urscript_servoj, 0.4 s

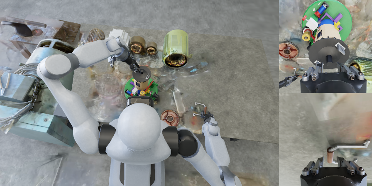R joints -110 48 54 111 -125 24 -17, 341 -529 24, 70 -22 -68, 26 96 -5, 36. L joints -73 -63 110 -91 87 -25 -41, 515 9 330, 11 -49 -87, 98 21 0, 37. Camera -170 2 1291, 46 0 -89, 2 -100 1
servoj([-1.9276, 0.8362, 0.9417, 1.9454, -2.1753, 0.4114, -0.2965]) # right
rq_move(152) # right
servoj([-1.2775, -1.0935, 1.9242, -1.5956, 1.5113, -0.4443, -0.7200]) # left
rq_move(149) # left

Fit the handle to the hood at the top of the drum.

servoj([-1.8954, 0.8262, 0.9163, 1.9176, -2.1775, 0.4065, -0.2970]) # right
rq_move(153) # right
rq_move(146) # left
